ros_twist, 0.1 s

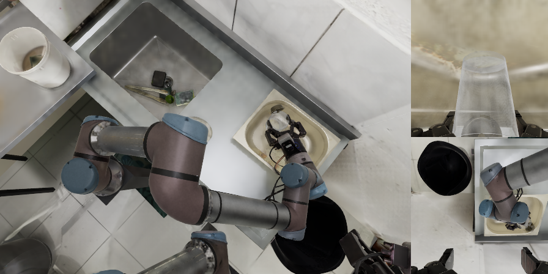R 374 -345 1410, 45 1 -89, 0 100 1, 88. L 628 -83 972, 51 78 -37, -84 55 1, 74. Camera 264 -24 1893, 13 12 -98, 66 -75 0

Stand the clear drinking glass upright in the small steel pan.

right_twist: {linear: {x: 0.000, y: 0.000, z: 0.000}, angular: {x: 0.00, y: 0.00, z: 0.00}}
right_gripper: {position: 0.088}
left_twist: {linear: {x: 0.002, y: 0.001, z: 0.004}, angular: {x: 0.00, y: 0.00, z: 0.00}}
left_gripper: {position: 0.039}
